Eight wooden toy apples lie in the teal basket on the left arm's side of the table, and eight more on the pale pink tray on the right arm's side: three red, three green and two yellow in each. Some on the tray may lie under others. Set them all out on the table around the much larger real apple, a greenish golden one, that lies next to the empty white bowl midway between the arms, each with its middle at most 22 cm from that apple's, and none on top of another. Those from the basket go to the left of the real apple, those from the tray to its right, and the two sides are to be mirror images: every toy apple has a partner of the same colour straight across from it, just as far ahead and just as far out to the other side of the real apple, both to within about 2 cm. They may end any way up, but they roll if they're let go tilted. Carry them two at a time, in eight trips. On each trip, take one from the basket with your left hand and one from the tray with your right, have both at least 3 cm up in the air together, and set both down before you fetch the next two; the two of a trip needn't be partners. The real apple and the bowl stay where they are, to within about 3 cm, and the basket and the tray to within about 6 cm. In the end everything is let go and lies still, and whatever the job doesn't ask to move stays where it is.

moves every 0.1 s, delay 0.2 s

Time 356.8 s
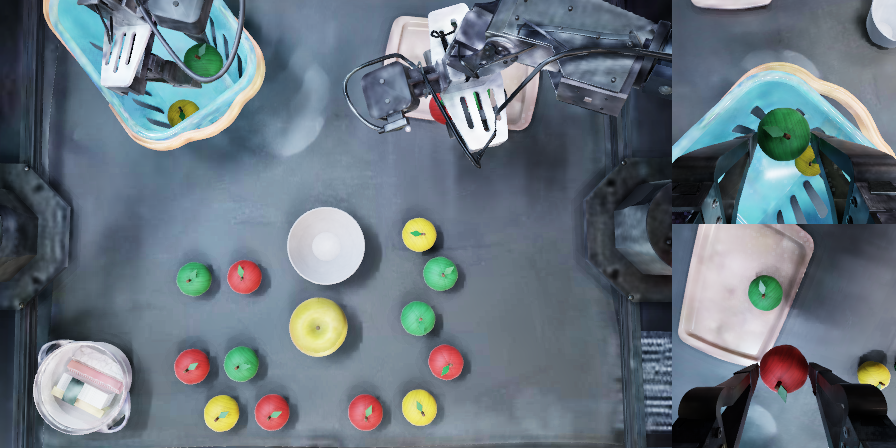C586 R532653295498600500536500407046 L460648306546589491519501598045

R486492461502451500490 L500481428501533499490
R486492462501450500490 L499489426501536499490
R486496462501450500490 L498499425500538500490
R487500462501451499490 L498504425499539500490
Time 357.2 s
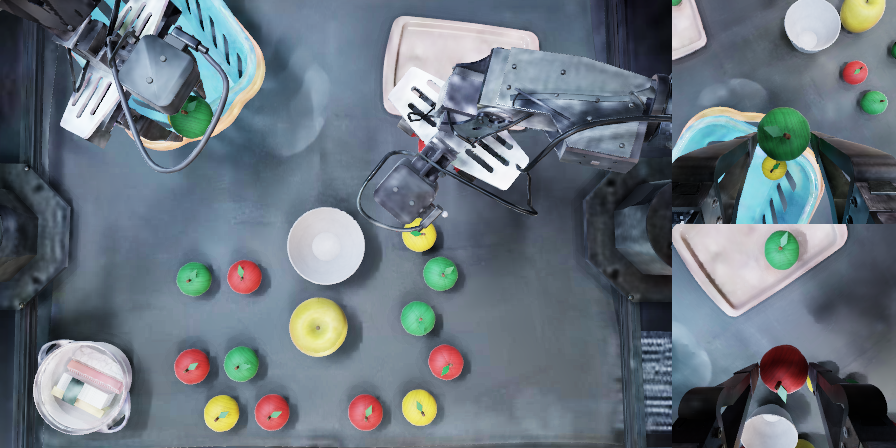C586 R528650280498600500583501444046 L460638285540589477550500586045

R486501461501451499490 L500504425499540500490
R486503461501451499490 L501504426499540499490
R486503460501451499490 L501508426499539499490
R487504459501451499490 L501510427499537499490
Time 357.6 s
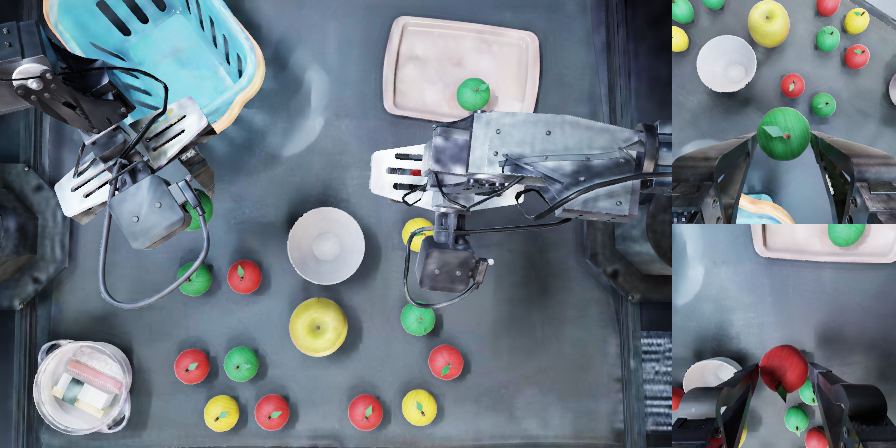C586 R525650267498600500600502502046 L460640259524589462585500553045

R486507455501451500490 L500521433499531500490
R485509453501451500490 L498529439499527500490
R487521455501458499490 L500542459499517499490
R490532458501464498490 L500552476499509500490
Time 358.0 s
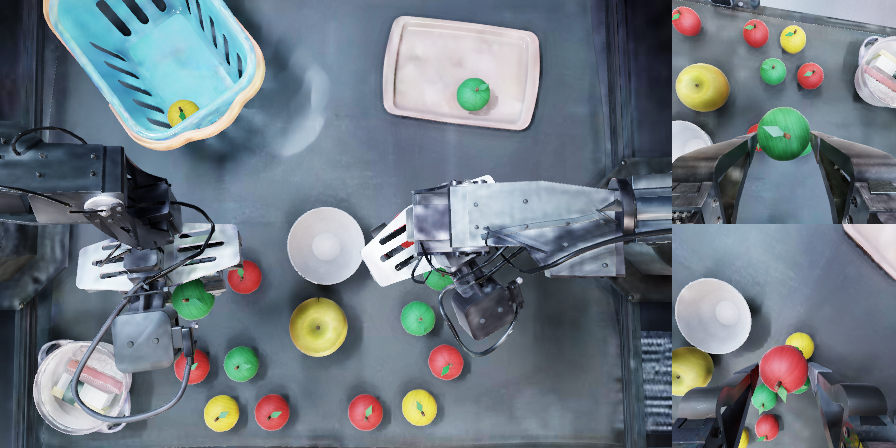C586 R522651253499600500581501558046 L460647235505589455599501513045

R495538473501479498490 L500548490
R498538486500490499490 L500538495
R501526495500496499490 L499520496
R503515498 L499508496
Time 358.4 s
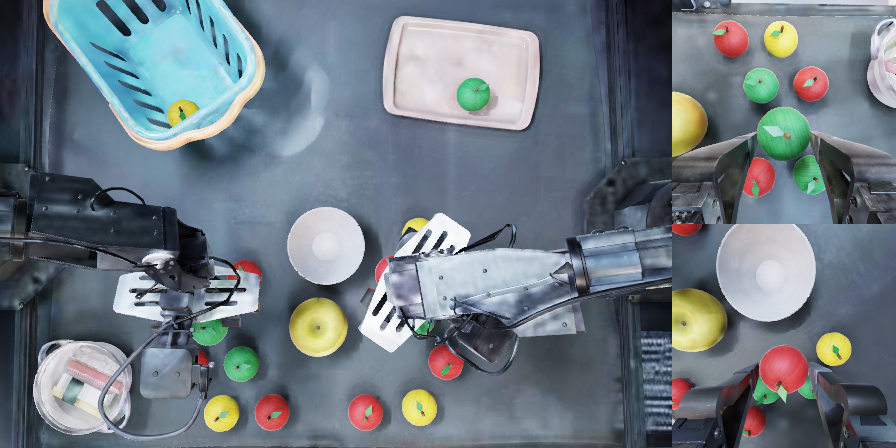C586 R520660241498600500556501583046 L460663228500589454600501502045

R504508498501498498490 L499502496
R504506498501498498490 L499500496
R504505498 L499499496
R504505499 L499499496
